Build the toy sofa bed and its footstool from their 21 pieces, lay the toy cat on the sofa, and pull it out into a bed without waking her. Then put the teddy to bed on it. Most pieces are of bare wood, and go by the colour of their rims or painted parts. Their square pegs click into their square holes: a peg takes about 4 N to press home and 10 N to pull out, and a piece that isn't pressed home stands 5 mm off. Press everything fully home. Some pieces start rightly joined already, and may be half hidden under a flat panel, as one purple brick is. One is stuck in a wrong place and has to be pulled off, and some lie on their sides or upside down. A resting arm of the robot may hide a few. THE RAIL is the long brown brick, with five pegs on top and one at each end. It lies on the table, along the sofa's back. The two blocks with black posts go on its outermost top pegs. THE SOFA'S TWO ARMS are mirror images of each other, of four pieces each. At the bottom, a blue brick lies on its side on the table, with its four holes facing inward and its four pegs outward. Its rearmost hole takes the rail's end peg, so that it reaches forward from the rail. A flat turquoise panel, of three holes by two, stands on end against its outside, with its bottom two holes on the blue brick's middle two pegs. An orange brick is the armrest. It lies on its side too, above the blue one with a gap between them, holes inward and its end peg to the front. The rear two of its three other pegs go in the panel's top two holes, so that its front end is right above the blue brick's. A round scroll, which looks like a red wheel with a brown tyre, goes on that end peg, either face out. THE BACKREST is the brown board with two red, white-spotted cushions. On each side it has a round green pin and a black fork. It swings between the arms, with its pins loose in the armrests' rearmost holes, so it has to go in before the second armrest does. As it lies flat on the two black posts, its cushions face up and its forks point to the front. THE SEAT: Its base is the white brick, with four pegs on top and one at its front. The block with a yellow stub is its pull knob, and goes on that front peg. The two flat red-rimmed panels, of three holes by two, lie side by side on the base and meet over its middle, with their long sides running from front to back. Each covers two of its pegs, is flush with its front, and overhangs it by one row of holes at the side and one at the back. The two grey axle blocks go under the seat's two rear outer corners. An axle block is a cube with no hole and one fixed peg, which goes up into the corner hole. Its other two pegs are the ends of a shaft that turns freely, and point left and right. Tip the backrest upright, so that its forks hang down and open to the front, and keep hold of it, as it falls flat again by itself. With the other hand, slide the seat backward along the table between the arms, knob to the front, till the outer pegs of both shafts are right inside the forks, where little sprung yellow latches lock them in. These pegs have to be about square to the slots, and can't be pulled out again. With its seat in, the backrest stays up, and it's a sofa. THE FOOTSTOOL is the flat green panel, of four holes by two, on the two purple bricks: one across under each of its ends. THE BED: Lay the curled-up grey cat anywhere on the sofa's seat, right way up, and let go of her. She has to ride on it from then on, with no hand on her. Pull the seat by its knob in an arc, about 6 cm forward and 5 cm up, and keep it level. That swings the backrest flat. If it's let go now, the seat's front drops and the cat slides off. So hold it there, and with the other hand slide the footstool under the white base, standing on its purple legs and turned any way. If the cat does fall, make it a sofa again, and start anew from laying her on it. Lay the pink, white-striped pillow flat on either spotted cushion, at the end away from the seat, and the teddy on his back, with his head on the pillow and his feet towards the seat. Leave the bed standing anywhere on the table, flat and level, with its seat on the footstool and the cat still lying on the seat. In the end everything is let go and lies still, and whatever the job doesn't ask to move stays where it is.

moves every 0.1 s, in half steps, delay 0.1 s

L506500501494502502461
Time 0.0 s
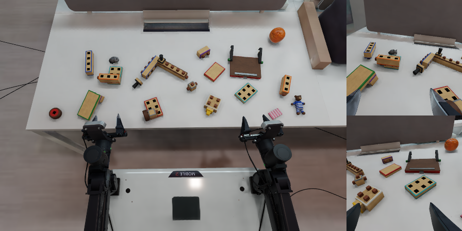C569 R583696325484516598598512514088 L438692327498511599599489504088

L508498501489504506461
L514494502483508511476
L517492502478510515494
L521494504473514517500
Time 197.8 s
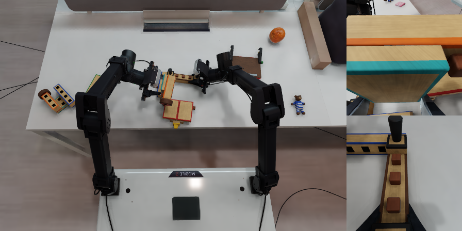C569 R522723384417553514516499599031 L497701359588548493478527406063

R493500495501494507490
R493502495499494506490
R495504497499494506490
R493502495501496504490
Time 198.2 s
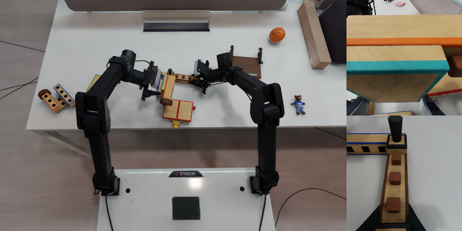C569 R522724384416552513515499599031 L497701359588548493478527406063

R495502497
R495502497
R495500497
R495500497
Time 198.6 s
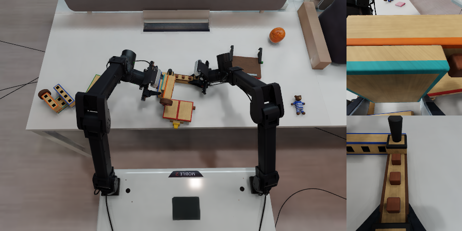C569 R521724384415551513515498599031 L497701359588548493478527406063

R495500497
R495500497
R495500497
R496500495
R497498497
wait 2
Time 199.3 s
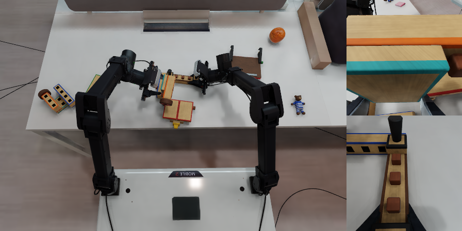C569 R521724384415551513514499599031 L497701359588548493478527406063

hold
L487502516496498501490
L473506530490494503490
L457518542483492504490
L450530546478492505490
L463526530483494504490
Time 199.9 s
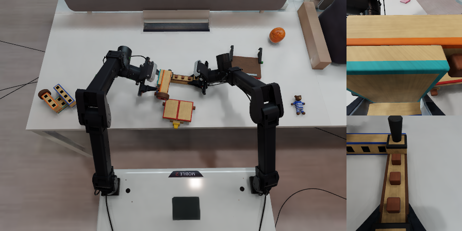C569 R521724383415551512514499599031 L492702366587548494481522404063

L468536524485494504490
L469546528487496503490
L465556530485496504490
L465556523485496504490
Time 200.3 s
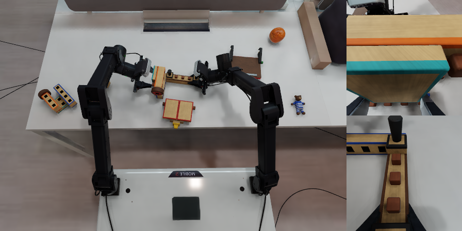C569 R521724383415551512514499599031 L485709373587549493485514402063

L475548517488496502490
L483542511490498500490
L486534508491498502490
L493520503493500501490
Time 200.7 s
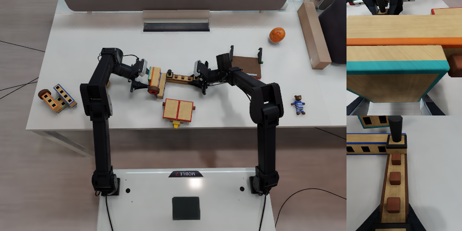C569 R521724383415551512514499599031 L481718377586550492487507401063

L498518501494502499490
L505520496494504499490
L506522495493504501490
L507518497493504501490
